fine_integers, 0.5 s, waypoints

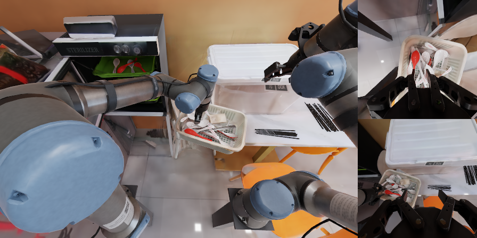R 375 -367 416, 47 0 -88, -2 -100 -1, 88. L 377 -73 166, 11 5 -99, 98 -18 10, 34. Camera -113 -5 760, 64 4 -77, 3 -100 -2
37459,-36697,41613,-30408,281,-7584,8759,37701,-7330,16615,23888,19870,1872,3366

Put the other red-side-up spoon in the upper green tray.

37460,-36697,41617,-30408,281,-7585,8760,35854,-11536,9429,25917,19887,240,3375
